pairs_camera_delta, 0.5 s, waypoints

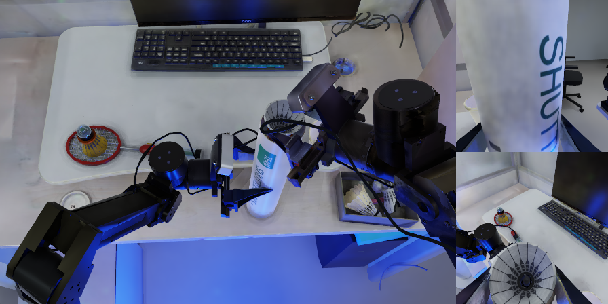R 84 -44 586, -68 -31 66, 64 -69 34, 58. L 71 40 772, 100 -3 -6, 0 90 -44, 66. Camera 909, -1 -43 -90

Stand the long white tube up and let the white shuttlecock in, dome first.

R: position x=+0 y=+1 z=+0 rotation rx=-0.5 ry=+0.3 rz=+0.1 grip=+13 | L: rotation rx=-0.3 ry=-0.3 rz=-0.1 grip=-41
